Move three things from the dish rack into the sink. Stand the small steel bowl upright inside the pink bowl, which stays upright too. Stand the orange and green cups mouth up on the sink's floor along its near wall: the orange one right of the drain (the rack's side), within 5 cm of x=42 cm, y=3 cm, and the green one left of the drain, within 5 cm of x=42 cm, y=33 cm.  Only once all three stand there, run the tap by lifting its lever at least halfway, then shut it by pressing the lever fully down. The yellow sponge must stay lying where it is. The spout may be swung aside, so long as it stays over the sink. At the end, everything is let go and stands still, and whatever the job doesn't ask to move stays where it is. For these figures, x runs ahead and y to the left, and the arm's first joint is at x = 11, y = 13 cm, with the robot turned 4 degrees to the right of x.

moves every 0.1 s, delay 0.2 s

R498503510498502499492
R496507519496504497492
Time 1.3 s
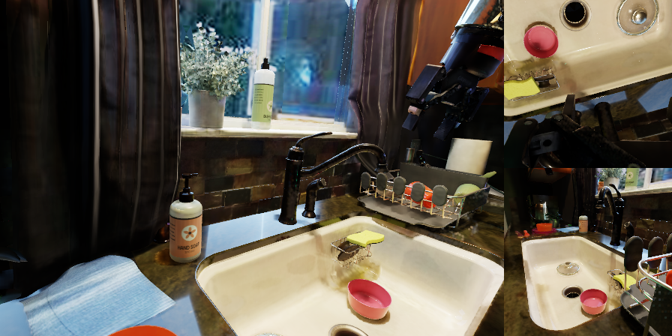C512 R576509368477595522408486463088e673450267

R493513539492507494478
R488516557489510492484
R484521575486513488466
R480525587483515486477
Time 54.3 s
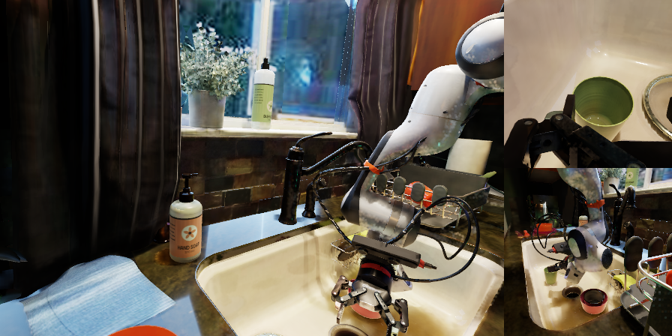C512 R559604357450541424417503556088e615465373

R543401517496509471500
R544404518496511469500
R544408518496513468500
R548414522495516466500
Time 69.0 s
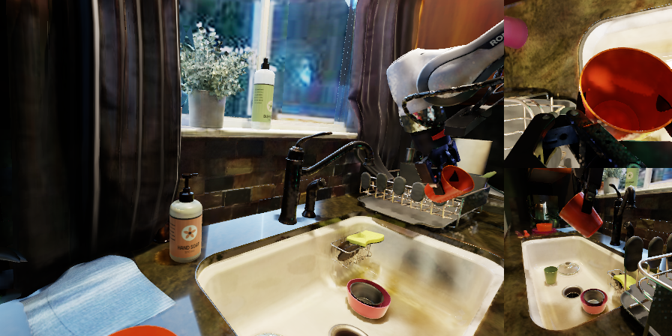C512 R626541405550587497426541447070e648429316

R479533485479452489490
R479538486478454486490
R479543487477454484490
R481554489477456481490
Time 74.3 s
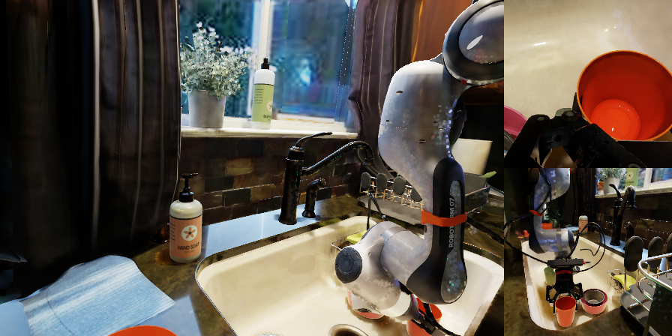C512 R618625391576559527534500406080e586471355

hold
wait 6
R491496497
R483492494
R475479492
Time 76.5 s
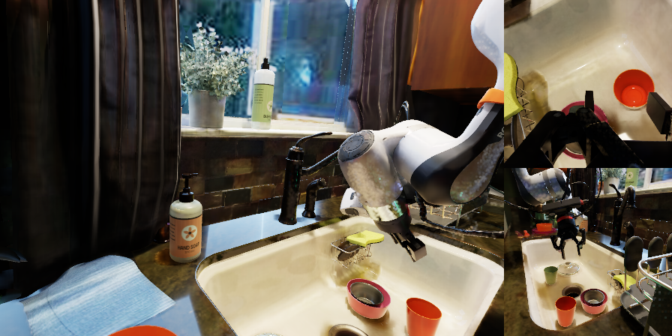C512 R598573393558575531517526405051e623434327

R486415492505515543481
R481419498503513547476
R478424504501512550482
R474434512499510552490
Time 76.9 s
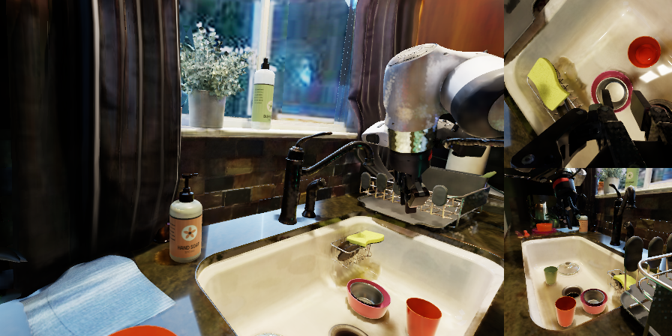C512 R593547394531589532487538408021e654431308

R471443518497508553500
R462453526495506552500
R453460531494505551500
R445477530494502537500
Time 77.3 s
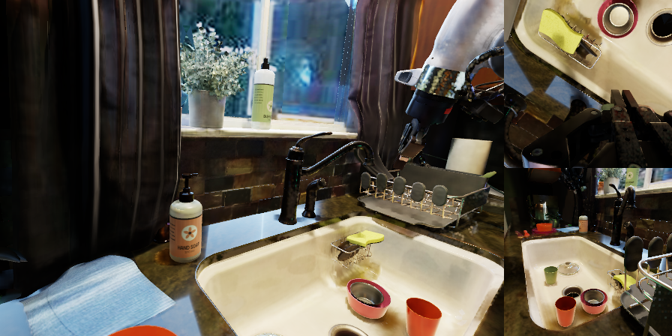C512 R586525402486593534456525413006e675437298

R442491529495499523500
R449500524497498511500
R456505524498497504500
R471506519
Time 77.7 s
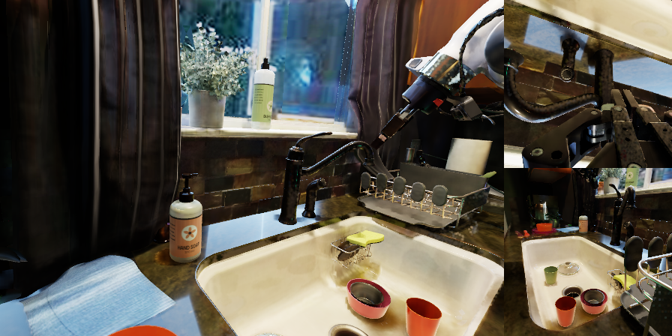C512 R573516410453582532447502415006e681439305

R482505514e474489516
R490503509e483493508
R494501506
R495501504
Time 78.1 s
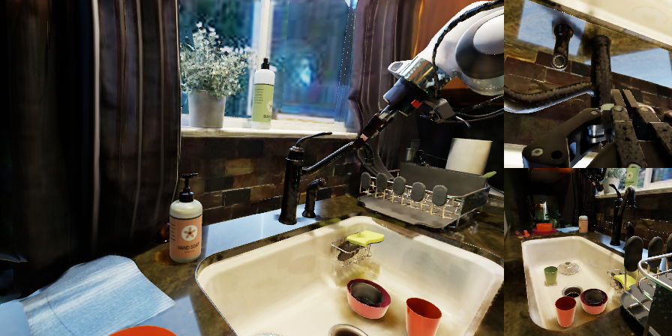C512 R565518414451582530447500415006e675436313

R496500503
R496501503
R496501503
R496501503
R496501503
R496501503
R496501503
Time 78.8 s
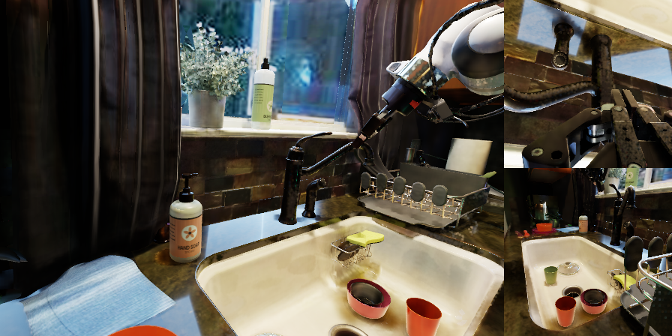C512 R565518414451582530447500415006e674435313

R496501502
R497501501
R497500499
R498500499
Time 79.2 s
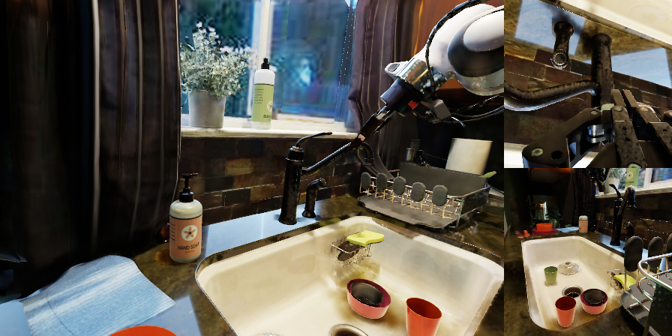C512 R565518415451582529448500414006e673435314

R498499498
R498499498
R498499498
R498499498
R498499498
R498499498
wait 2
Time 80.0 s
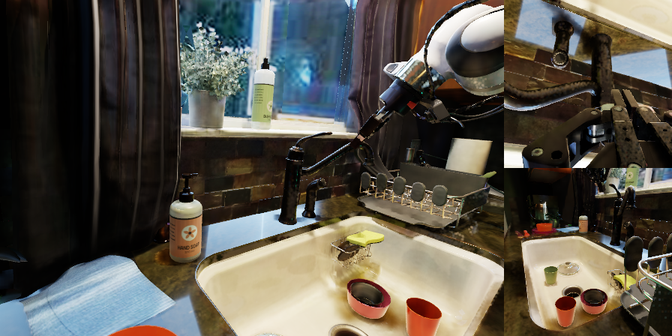C512 R564518415451582529449500414006e672435314

hold
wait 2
R492499505
R483499511
R472499518
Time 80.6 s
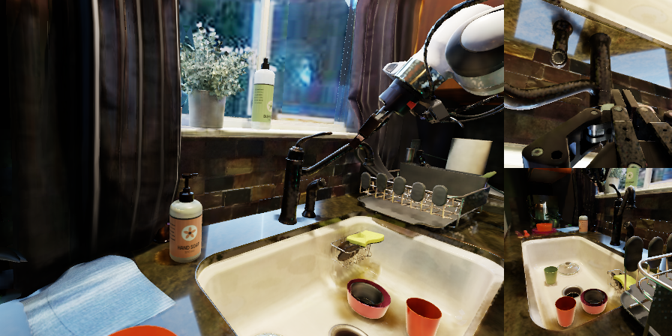C512 R564518415451582529449500414006e672435315

R465500525
R467497526
R470493526501501497500
R476489524501501497500
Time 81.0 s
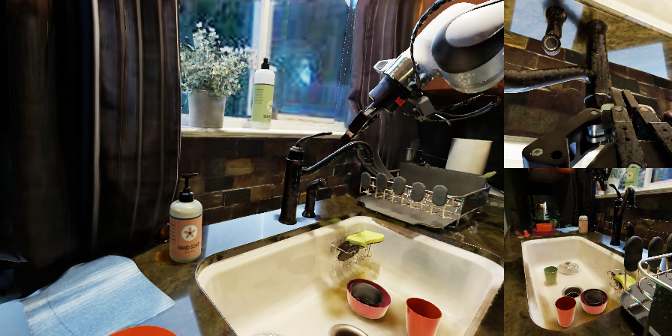C512 R556516418449581528449498414006e667433318

R480487521
R483486519
R483484518
R482484517
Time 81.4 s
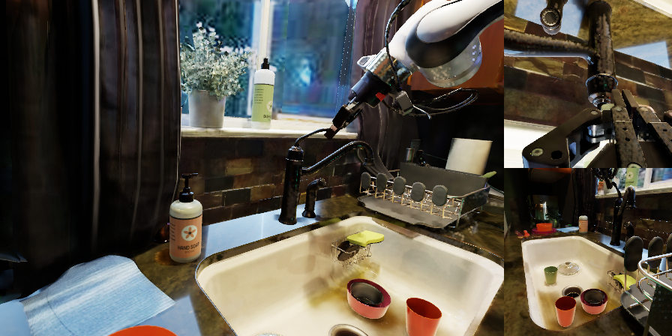C512 R548513423450581530449500414006e659431323

R482485517
R488488514
R493490510
R505486503
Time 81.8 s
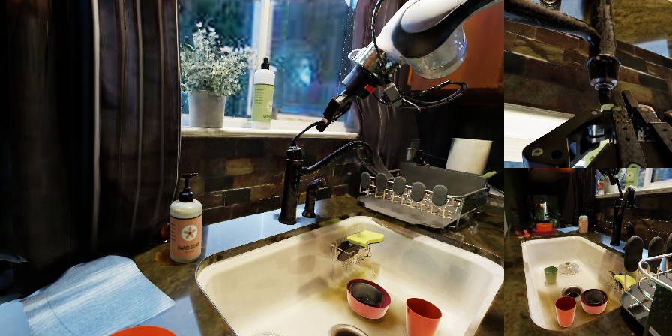C512 R543509426450581530448499414006e654431324

R515480497
R518470495
R521461493
R507464500
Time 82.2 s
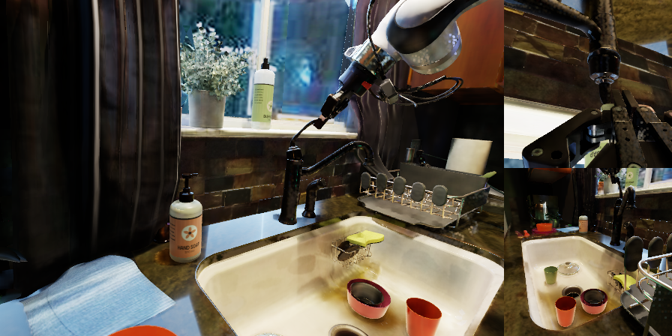C512 R542507427451582529449500414006e653431324

R493471508
R486486512
R481498514499502497500
R485504512498502497500
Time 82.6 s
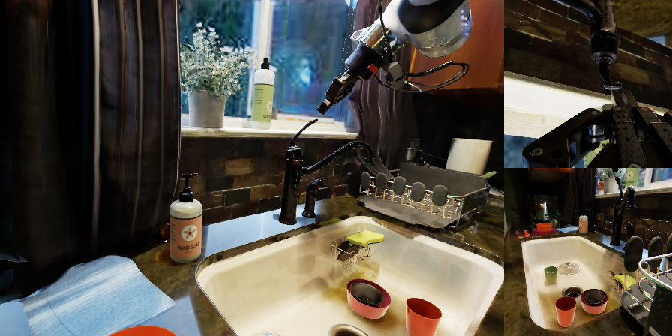C512 R543496427448580530450500413006e656431323

R492506510498502496500
R499505508498502497500
R503503505498502498500
R505502503498501498500
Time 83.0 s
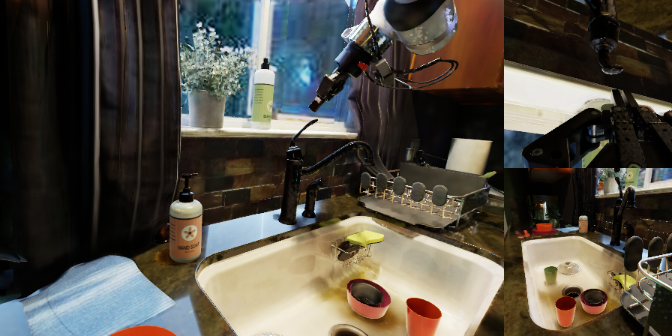C512 R538496429449581530450501414006e651431325

R505502502
R505502501
R505503501
R505503501
R505503501
R505503501
R504503501
R504502501
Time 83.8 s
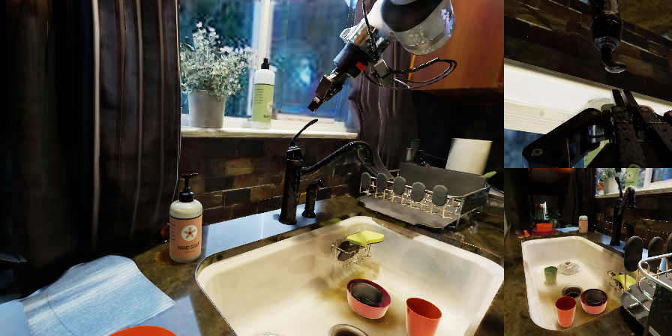C512 R538496430449581531449501414006e650431325

R502501501
hold
hold
hold
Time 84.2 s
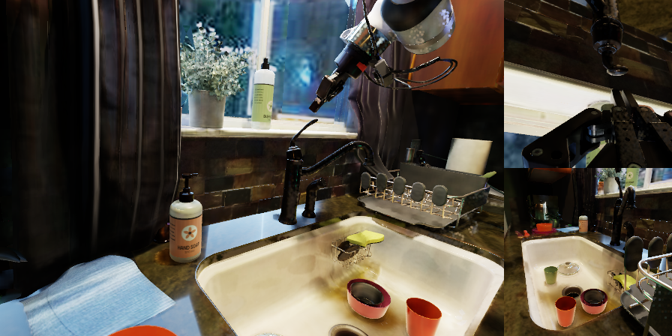C512 R538496430450581530449500414006e650431325

hold
hold
hold
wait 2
R499508501
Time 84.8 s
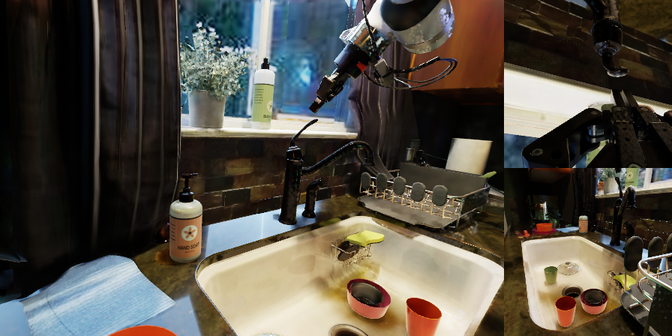C512 R538496431451582529449500414006e650431325

R498516501
R503522498
R508525494
R514524490
R519522487
R523524484
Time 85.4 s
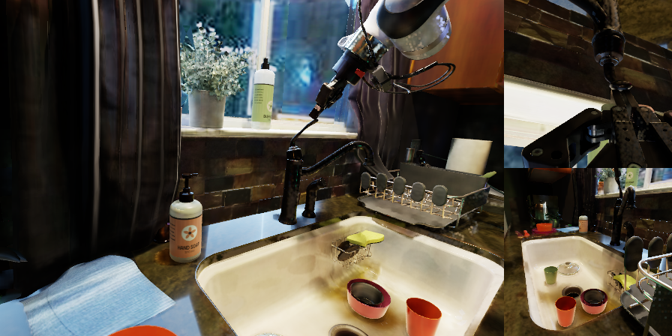C512 R539501431452583529449501414006e649431326

R526526483
R526525483
R524523483
R521521484
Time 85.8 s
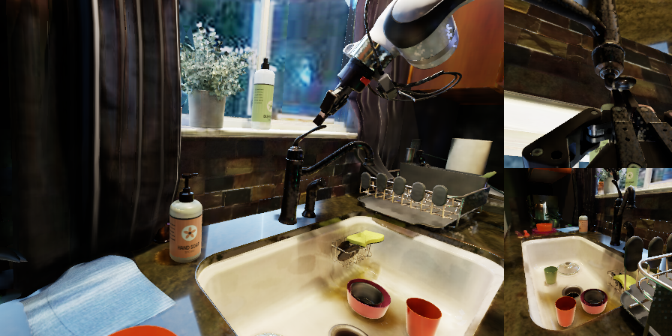C512 R543506429452583529448499415006e652431325

R518518485
R515510486
R515506486
R517492486
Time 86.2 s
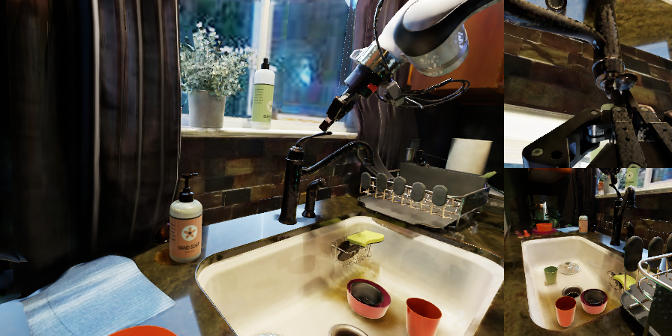C512 R546508427451582529448499415006e656431324

R518478485
R517470486
R514465487
R511474490
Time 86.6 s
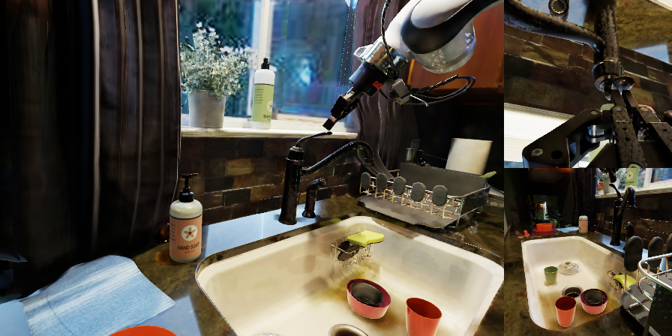C512 R549506425451582529449500414006e658431322

R508485493
R506494495
R505498496
R505499496
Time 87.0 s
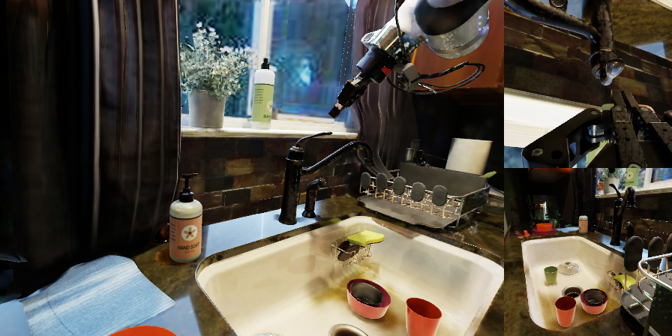C512 R551499424450582528449499414006e663432320

R505499496
R505499496
R505499497
R505499497
R504499496
R504499496
R504499496
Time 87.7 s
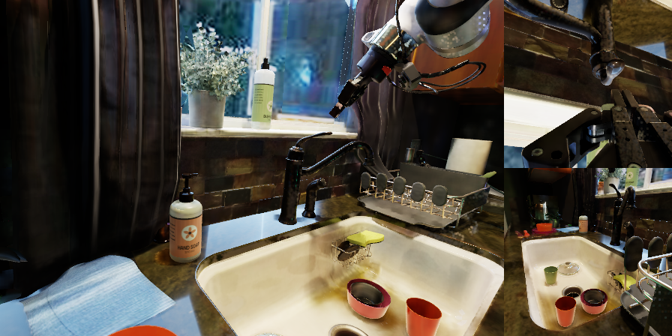C512 R551499423451582529449500414006e663432320

R504500496
R504500496
R504500496
R503500496
R503500496
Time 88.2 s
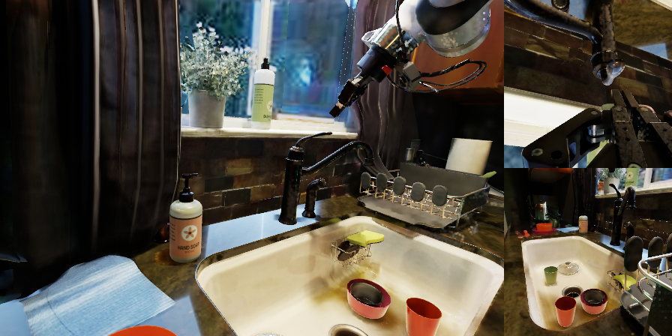C512 R551499423451582529449500414006e663432319

R503500496
R502501496
R511499491500500500523
R519497486500500500523
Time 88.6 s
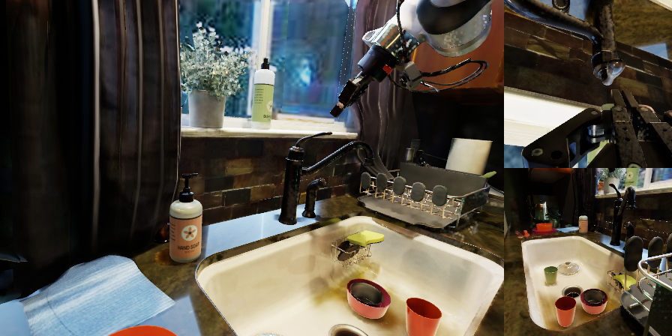C512 R551498423451582529449500414006e664432319

R532492478500500501540
R542489471500500501540
R541489470500500502540
R535490471500499502540
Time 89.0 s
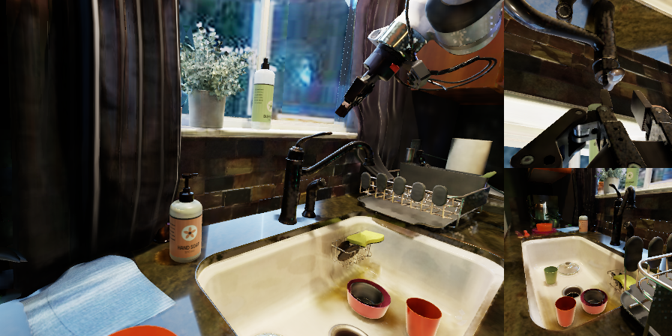C512 R556498421453583530448501414032e668433316

R522495478500499502540
R510499485500499502533
R503502492501499501523
R500503495501500500514
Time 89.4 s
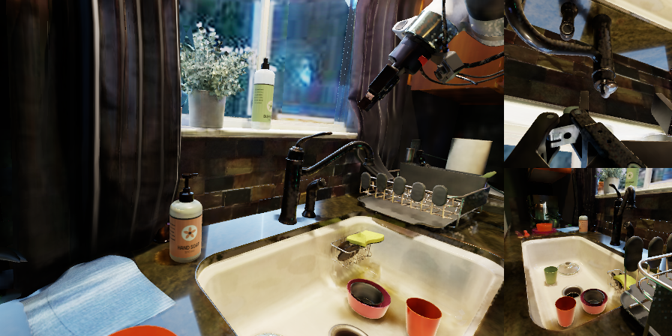C512 R566494415452582529448500414069e678437309

R499503498501500500505
R499502499
R499502499
R499502499
